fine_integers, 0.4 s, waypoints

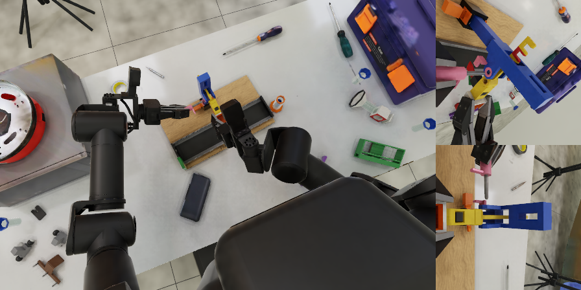R 373 -44 155, 77 11 -63, 14 -99 0, 34. L 430 59 147, -22 -91 -35, -70 -10 71, 16. Camera 158 49 893, 18 -7 -98, -36 -93 0
37288,-4398,15495,-27704,-1981,-13298,3374,43011,5921,14734,17251,-8927,3191,1587

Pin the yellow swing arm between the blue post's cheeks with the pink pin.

37708,-4327,15395,-27716,-1995,-13270,0,43018,5892,14750,17261,-8924,3183,0
